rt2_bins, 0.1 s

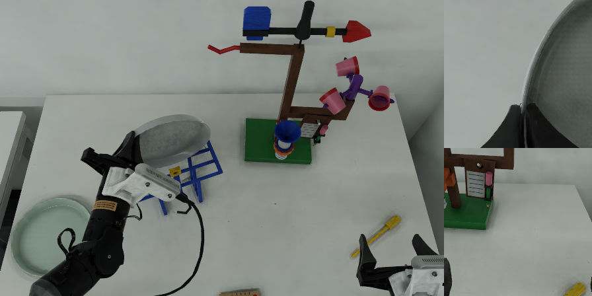R 190 -295 213, 94 -2 -34, -1 -100 2, 88. L 360 168 293, 99 -13 -5, -13 -69 -71, 2. Camera -12 5 912, 50 0 -87, 0 -100 0

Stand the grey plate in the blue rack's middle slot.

0 128 128 128 128 128 128 1 127 128 128 128 130 130 255
